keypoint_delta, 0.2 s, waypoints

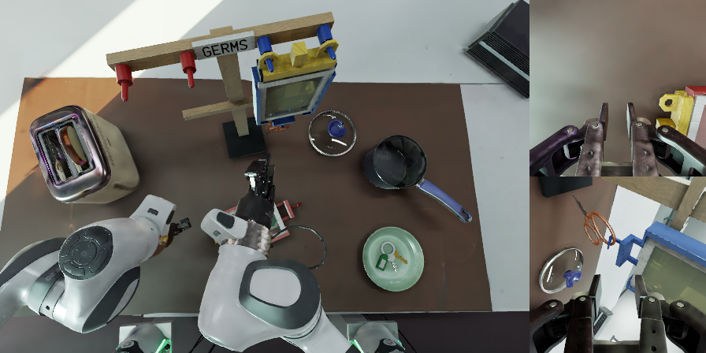R 19 511 108, 22 48 85, -28 -80 53, 35. L -243 669 -58, 0 100 0, 92 0 38, 24. Camera 763, 2 99 15, 100 -2 0

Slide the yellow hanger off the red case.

R509507501501515486508510497 L500500500496500498504500502
